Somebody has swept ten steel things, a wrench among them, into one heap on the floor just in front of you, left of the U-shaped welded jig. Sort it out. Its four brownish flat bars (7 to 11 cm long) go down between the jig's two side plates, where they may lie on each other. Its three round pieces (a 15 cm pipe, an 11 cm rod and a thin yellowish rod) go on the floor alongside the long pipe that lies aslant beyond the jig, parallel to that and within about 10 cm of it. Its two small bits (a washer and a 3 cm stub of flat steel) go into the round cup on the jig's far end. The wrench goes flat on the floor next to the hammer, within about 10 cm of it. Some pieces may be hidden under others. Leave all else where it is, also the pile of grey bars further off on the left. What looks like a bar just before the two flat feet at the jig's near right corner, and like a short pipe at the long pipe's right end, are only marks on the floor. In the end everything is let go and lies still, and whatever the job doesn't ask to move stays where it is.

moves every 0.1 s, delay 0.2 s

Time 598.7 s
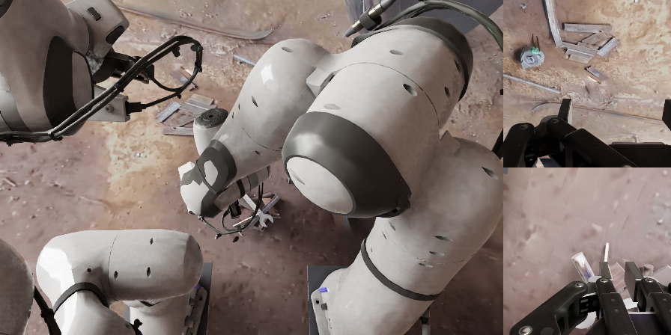C564 R482729329507598479470522593022e527570297 L434634365503588547400500506089e441591215

hold
hold
R501500497501500501489
R501502493501500501489
R501511489501500501492
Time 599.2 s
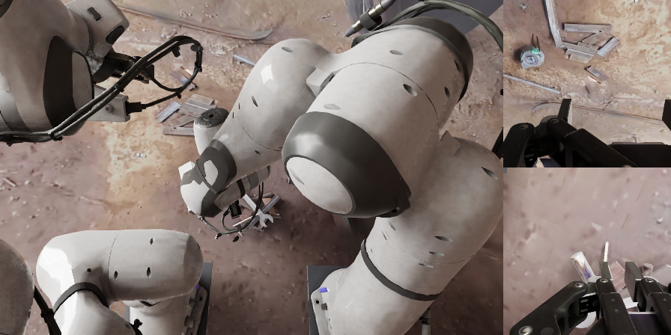C564 R482729330507598479470522593020e527570297 L434634365503588547400500506089e441591215

R501520485
R501524488
R500526492
R499526497
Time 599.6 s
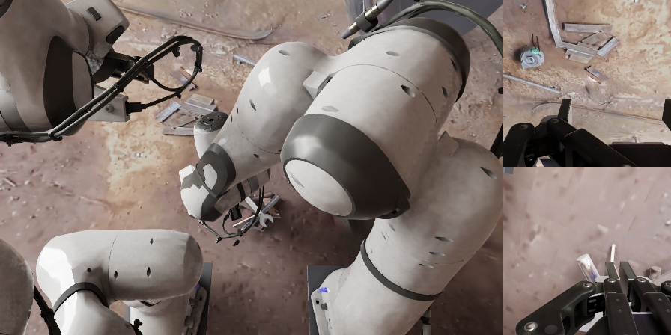C564 R482731327507598479470522593010e526571297 L434634365503588547400500506089e441591215

R498525499
R497522500
R496520501
R495518502
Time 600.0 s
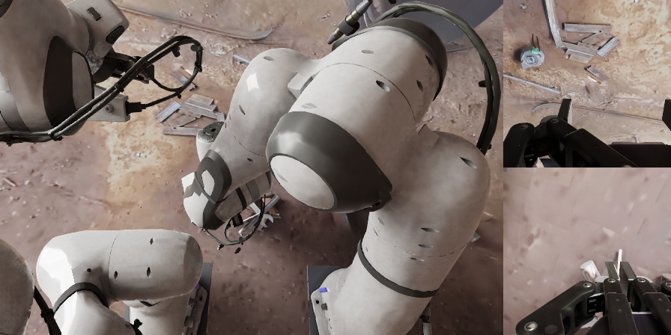C564 R483736325508598479471522593010e523573300 L434634365503588547400500506089e441591215

R495517502
R495516502
R495516502
R495514502
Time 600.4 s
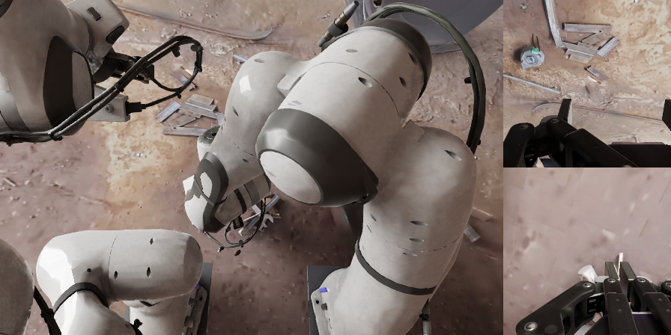C564 R483739325508598479471522593010e520575302 L434634365503588547400500506089e441591215

R496511502
R496509502
R496508502
R496508502
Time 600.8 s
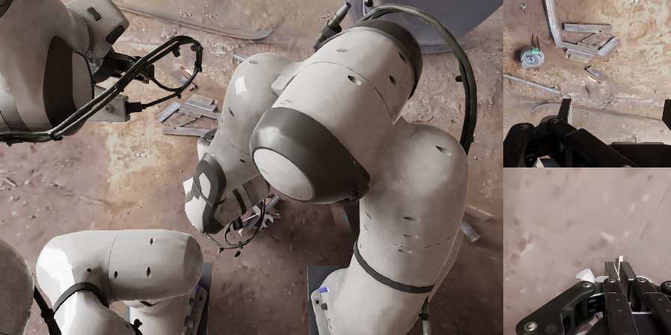C564 R483741325508598479472522593010e519576303 L434634365503588547400500506089e441591215

R496508502
R497507502
R499505502
R500503502500499500489
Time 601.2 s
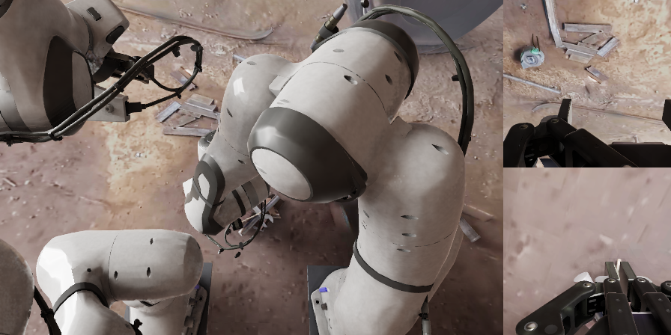C564 R482742325507598480471521593010e518576304 L434634365503588547400500506089e441591215

R500501502500500500489
R500499501500500500491
hold
hold
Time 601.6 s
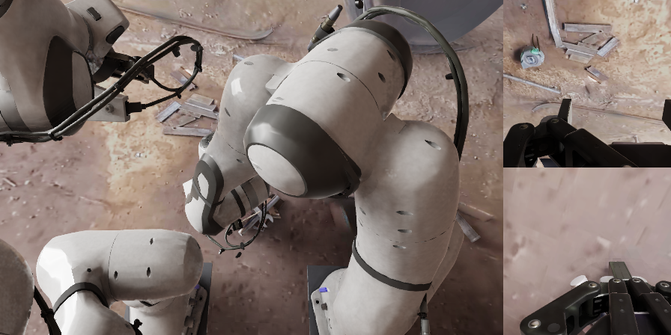C564 R482743325506598480470521593003e518577305 L434634365503588547400500506089e441591215

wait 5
R500495499
R500490499
R500478499
R501465499
R502449498
R504438497
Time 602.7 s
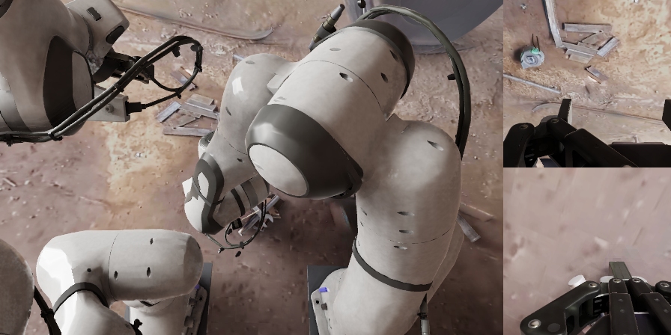C564 R481742326506598481470520593003e519576304 L434634365503588547400500506089e441591215

R507443496
R510451496
R511468495
R511482494500501497497
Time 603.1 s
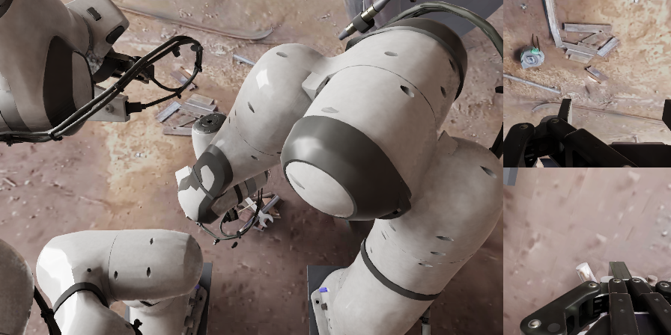C564 R479728327504598480468521593003e527570296 L434634365503588547400500506089e441591215

R510492495500501497497
R509496496500501497497
R508497496500501497497
R507496497500501497497
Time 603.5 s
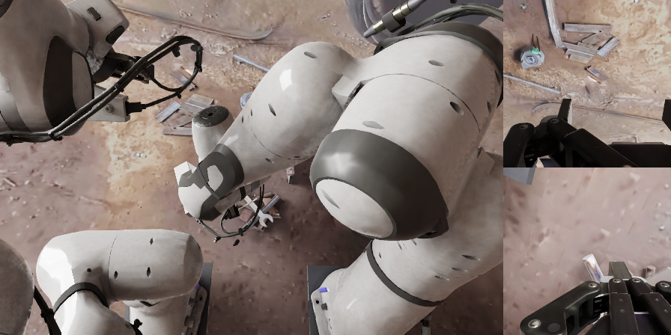C564 R480723326504598480468520593003e532567292 L434634365503588547400500506089e441591215

R506496497
R503496498
R501497498
R500498498
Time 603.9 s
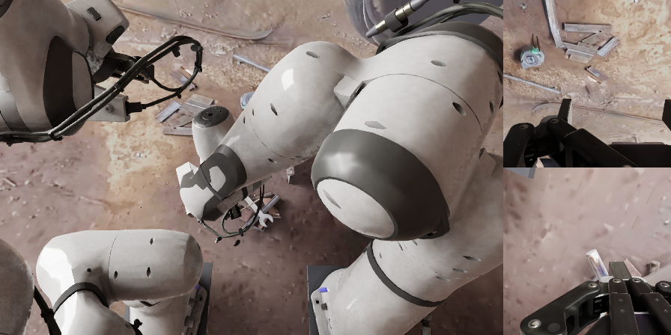C564 R482723326506598480469521593003e533567291 L434634365503588547400500506089e441591215

hold
hold
hold
hold
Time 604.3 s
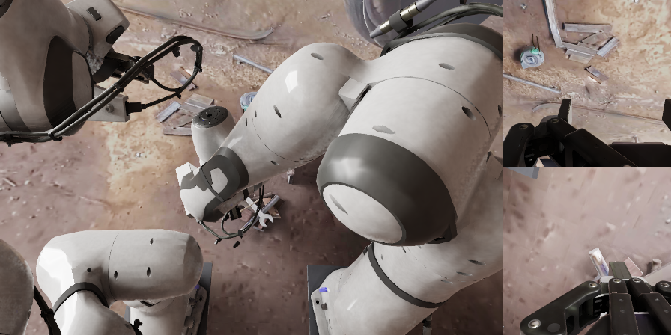C564 R482722325507598480470521593003e533567290 L434634365503588547400500506089e441591215

hold
R502496506500502501497
R505492510501503501497
R515483526502507503497
R524475539503510505497
R537477555504513507497
R545482565504514508497
